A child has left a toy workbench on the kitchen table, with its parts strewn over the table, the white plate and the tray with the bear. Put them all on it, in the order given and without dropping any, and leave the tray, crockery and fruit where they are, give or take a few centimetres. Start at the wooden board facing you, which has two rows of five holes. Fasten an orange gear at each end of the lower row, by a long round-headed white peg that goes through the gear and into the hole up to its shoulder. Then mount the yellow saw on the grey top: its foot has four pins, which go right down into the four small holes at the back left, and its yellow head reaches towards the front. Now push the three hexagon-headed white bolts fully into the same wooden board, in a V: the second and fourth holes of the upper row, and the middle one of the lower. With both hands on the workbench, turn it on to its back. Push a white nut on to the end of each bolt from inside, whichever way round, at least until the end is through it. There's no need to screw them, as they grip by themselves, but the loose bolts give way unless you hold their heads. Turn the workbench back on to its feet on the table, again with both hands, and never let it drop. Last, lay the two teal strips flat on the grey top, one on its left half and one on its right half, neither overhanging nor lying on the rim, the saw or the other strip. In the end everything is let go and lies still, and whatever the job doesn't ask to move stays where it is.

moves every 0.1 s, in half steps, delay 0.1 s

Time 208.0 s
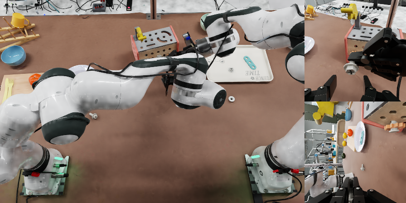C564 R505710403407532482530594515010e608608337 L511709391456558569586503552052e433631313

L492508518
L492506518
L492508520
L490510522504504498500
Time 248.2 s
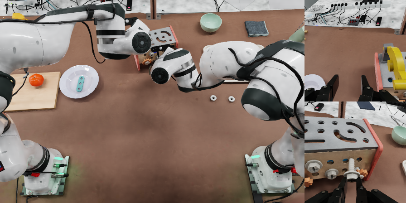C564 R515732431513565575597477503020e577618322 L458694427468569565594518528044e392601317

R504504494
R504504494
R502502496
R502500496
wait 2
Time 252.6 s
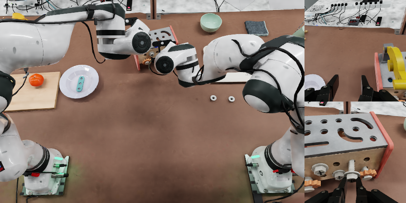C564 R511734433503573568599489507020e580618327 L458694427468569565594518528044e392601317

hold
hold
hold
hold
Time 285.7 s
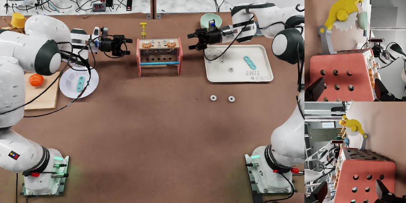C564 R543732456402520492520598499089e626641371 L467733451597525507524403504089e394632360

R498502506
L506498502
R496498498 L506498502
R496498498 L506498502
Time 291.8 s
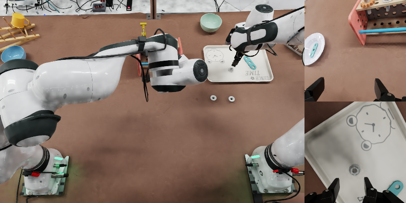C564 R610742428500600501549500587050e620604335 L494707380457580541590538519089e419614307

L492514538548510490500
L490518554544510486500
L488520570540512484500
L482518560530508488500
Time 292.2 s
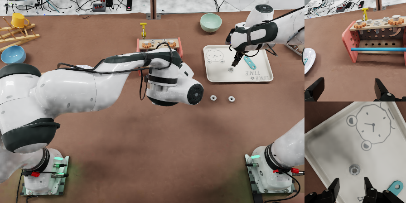C564 R610742428500600501549500587050e620604335 L498708387465569564594528521089e419613303

L478522568524506488500
L482522574522506488500e498500514
L486524580522508486500e504506518
L486526566518506490500
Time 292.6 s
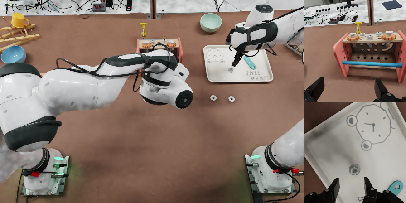C564 R610742428500600501549500587050e620604335 L499710399476559577597516518089e419614304

L484526560514504490500
L484522554514502492500
L486518550512502492500
L484518544512502494500
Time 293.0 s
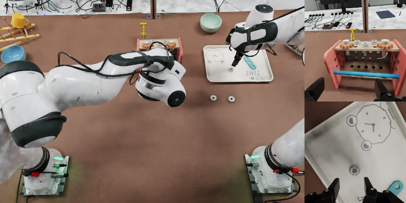C564 R610742428500600501549500587050e620604335 L500713408483554582598510514089e421615306

L484516538510500494500
L482514532508500496500
L482512528508498496500
L484510528508498496500
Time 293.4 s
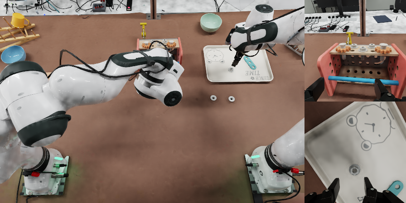C564 R610742428500600501549500587050e620604335 L501715412486551585599507512089e422617307

L484510528506498496500
L484510528506500496500
L484508524506498496500
L484506520504498498500
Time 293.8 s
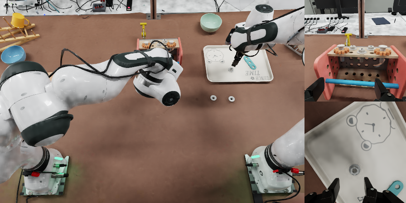C564 R610742428500600501549500587050e620604335 L501716415488550586599505511089e423617308

L484504514
L484502512
L484502512
L484502512
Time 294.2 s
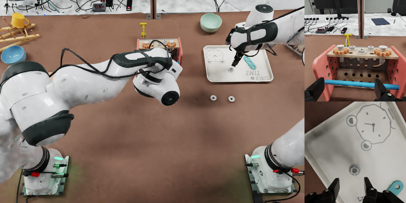C564 R610742428500600501549500587050e620604335 L501716416488549586599505511089e423618308

L486502508
L488504504
L492504500
L496502496
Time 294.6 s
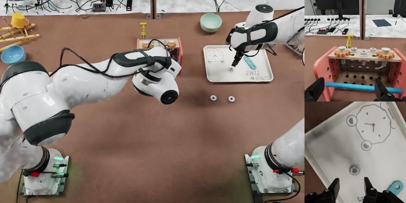C564 R610742428500600501549500587050e620604335 L499716417487549587599504512089e423618308

L498500496
L500498496
L500498496
hold
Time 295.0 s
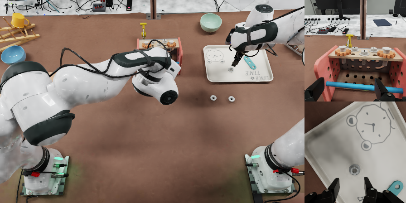C564 R610742428500600501549500587050e620604335 L499716417487549586599504512089e423618308

hold
hold
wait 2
R504526502
R506548502
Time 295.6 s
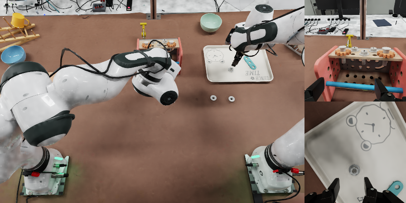C564 R610743429500600501549500587050e619604335 L499716417487548587599504512089e423618308

R506552502
R504558500
R502552500
R498540502
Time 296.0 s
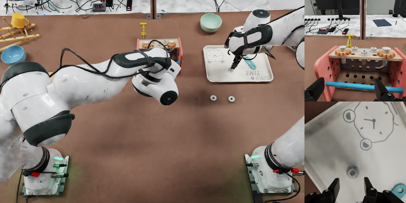C564 R611750429502600501549499587050e618607339 L499716417487548587599504512089e423618308

R496534502
R494528502
R492524502
R492516500
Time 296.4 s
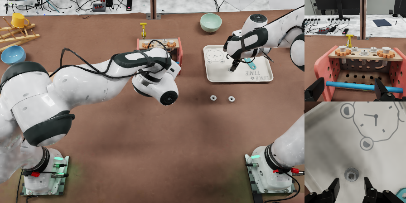C564 R612755429503600501549498587050e617609343 L499716417487548587599504512089e423618308

R492514500
R492514500500500506500
R492516500500502506500
R492518500500502506500
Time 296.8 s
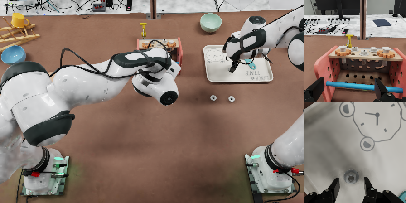C564 R612758429503600501549498587050e617610344 L499716417487548587599504512089e423618308

R492514500500502506500
R492510500500500506500
R492504500500500506500
R492500500500500506500
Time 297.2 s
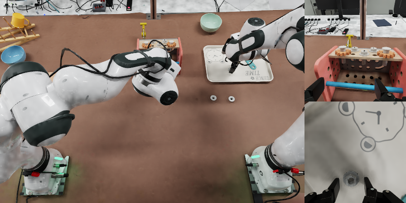C564 R612760429503600500549498587050e616611346 L499716417487548587599504512089e423618308

R492500500500502506500
R492500500500502506500
R494500500
hold
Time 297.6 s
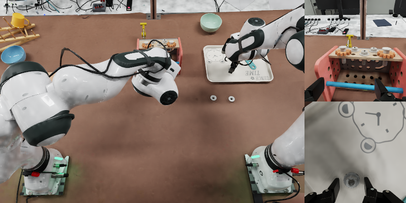C564 R611760429502600500550499587050e616611346 L499716417487548587599504512089e423618308

hold
hold
hold
hold
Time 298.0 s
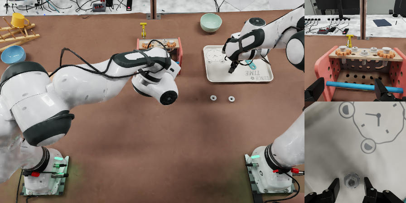C564 R611760429500600500550499587050e617611346 L498716417487549587599504512089e423618308

R500500498500500500460
R500500498500500500460
R500500498500500500460
R500500498500500500467
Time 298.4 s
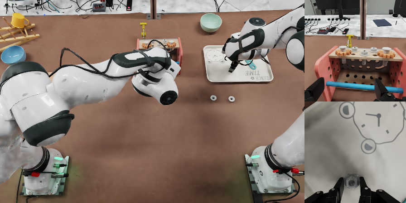C564 R611760429500600500550499587033e617611346 L498716417487549587599504512089e423618308

R500500498500500500480
R502500498500500500480
R502500498500500500480
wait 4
R498474498 L530506496506504500466
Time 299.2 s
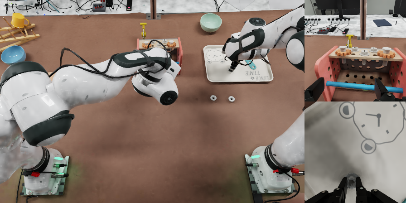C564 R611760429500600501550499587020e617611346 L498716417487548587599504512089e423618308

R494448498500498500490 L558512490512508500466
R490422496 L586518486516510500467
R490422492 L582518494516508498482
R470426484496492500490 L594524500520510500500
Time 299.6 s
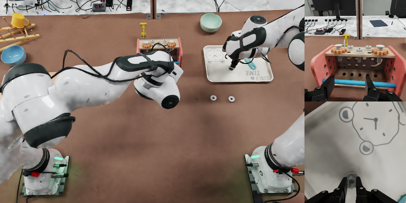C564 R610756430499600502550499587020e617610344 L503717414490547588600504509057e425619307

R452436476496488498490 L602528505522512500500
R434446472496484498490 L610530505524512500500
R444458472496486496490 L594524506520510498500
R440462472496486494490 L598526505520510498500
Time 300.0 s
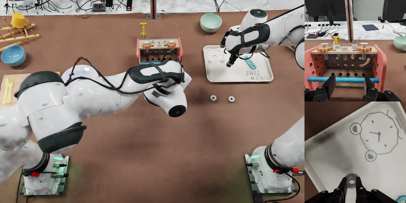C564 R603748429497600501546500589020e618606339 L514720411495540591600504504055e431626305

R440462472498486494490 L604524503522512498500
R430458470498484494490 L612526501524512498500
R444462474498488494490 L596524501520510500500
R442458474498490494490 L600528499520512500500
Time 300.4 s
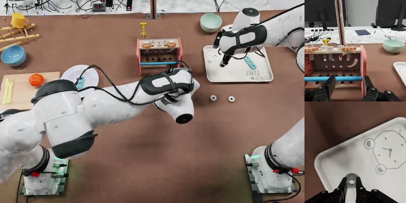C564 R594745427496600501539501592020e616605336 L524722410499534594600503500055e436633303

R440458476498490494490 L604528499520514500500
R430454476498488494490 L612530497522514498500
R444460480498490492490 L594526498520512498500
R440460482498488492490 L570524502514508498500
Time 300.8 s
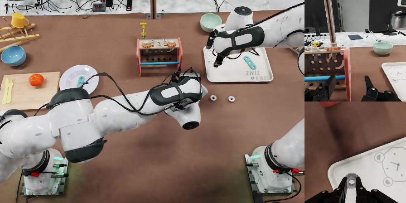C564 R582740424495600501531501595020e615604333 L538724408504526596600503495055e442644303

R436458482498488492490 L546520504510506500500
R428456480498486494490 L530514508506504500500
R446462484498490492490 L522508510
R444460484498490492490 L518508510
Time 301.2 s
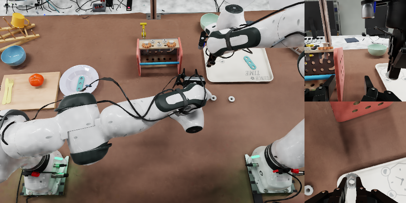C564 R570736422494600500524502597020e613603331 L542726407506522597600504493055e444650303

R442460484498490492490 L518510510
R436458484500488492490 L516512508
R448462486500492492490 L514512506
R454466486500492492490 L510508504
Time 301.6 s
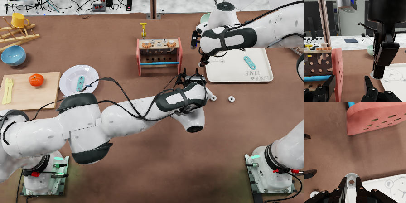C564 R561733420493600499518502598020e612603330 L544726408506522597600503493055e445651303

R464470488500494492490 L506502502
R470472490500494492490
R474474492500496490490 L500494500
R478476494500496490490 L498494498
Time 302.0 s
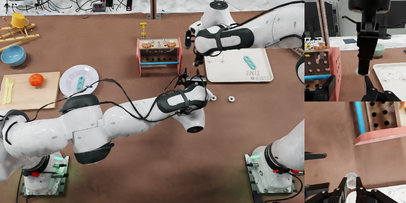C564 R553729418493600499512502599020e610603330 L545727409507521598600503492055e445654304

R484480494500498490490 L496498498
R486482496500498490490 L496500498
R490484496500498490490 L496500496
R490486498500500490490 L496500496
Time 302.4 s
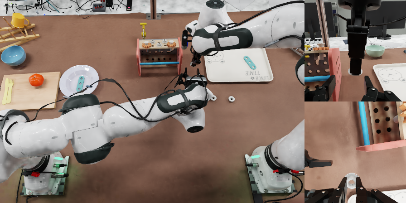C564 R549727417493600498509502600020e609603329 L545727409507520598600504492055e445654304

R488486498500500490490 L496500498
R494488500500500490490 L494500498
R498492500500502490490 L494500498
R504494502500502490490 L494500498
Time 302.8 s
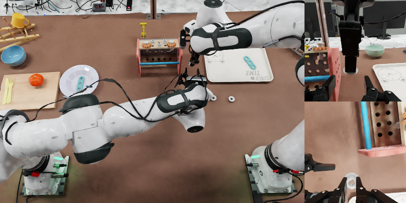C564 R547726416492600498508503600020e609603329 L545727409507521598600504492055e445654304

R506496502500502490490 L494500498
R506496502500502490490 L494500498
R506496502500502490490 L494500498
R502496502500502492490 L496500498
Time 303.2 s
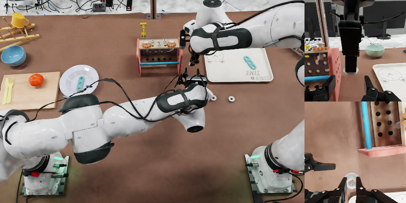C564 R547726416493600498508503600020e609603329 L545727409507521598600504492055e445654304

L496500496
L498500496
R502502504
R504504504
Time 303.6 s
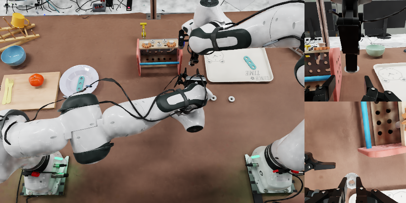C564 R547725416497600498509502600020e609604329 L545727409507521597600504492055e445653303

R502502502
hold
hold
hold
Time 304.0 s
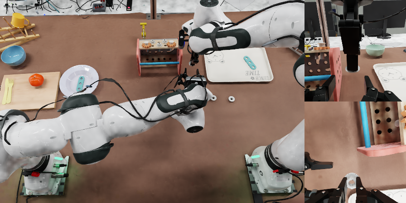C564 R547726417497600498509502600020e608604330 L545727408507521597600504492055e445653304

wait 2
Le494492528
Le488484556
Le480480582
L500500506496498496500
L500496512496498494500
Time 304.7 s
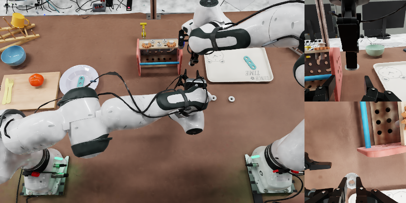C564 R547726417497600498509502600020e608604330 L545728407508520598599506491055e444651308

L502492512
L506496500
L510502490
L508502490
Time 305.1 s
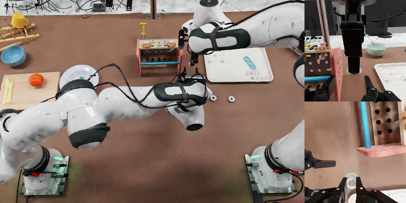C564 R547726417497600498509502600020e608604330 L544727409507523597600503492055e442649314

L502504498
L500504504
L500504508
L500504506
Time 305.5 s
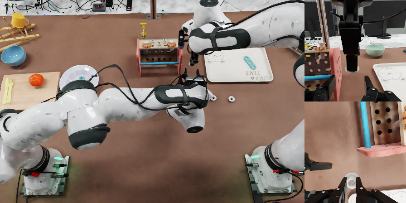C564 R547726417497600498509502600020e608604330 L545727408507521597600503492055e442649313

L502500506
L504498504
L504498504
L504498502
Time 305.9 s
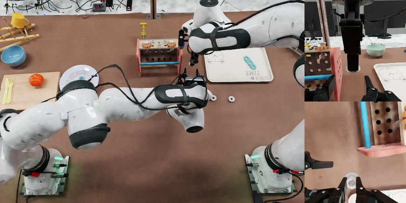C564 R547726417497600498509502600020e608604330 L544727408507521597600503492055e442650314

hold
hold
hold
hold
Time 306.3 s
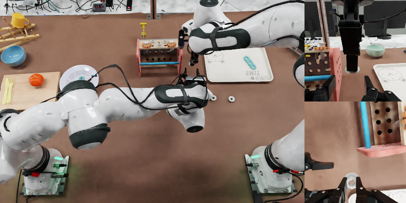C564 R547726417497600498509502600020e608604330 L545727409507521597600503492055e442650314

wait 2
L502498508
L506494516498500504500
L506496516
L506498512
L504502504
L504506500
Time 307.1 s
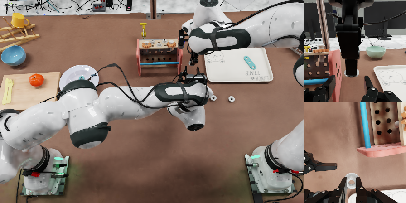C564 R547726417497600498509502600020e608604330 L545726411507521598600503492055e442651315

L504508506
L502510516
L502510526
L500510528
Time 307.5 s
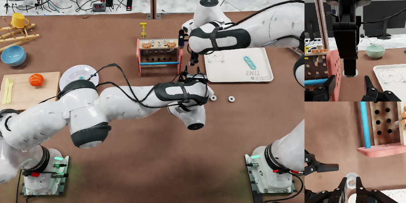C564 R547726417497600498509502600020e608604330 L546726412507521597600504492055e443652315

L502508526
L502506522
L504506520
L504506518
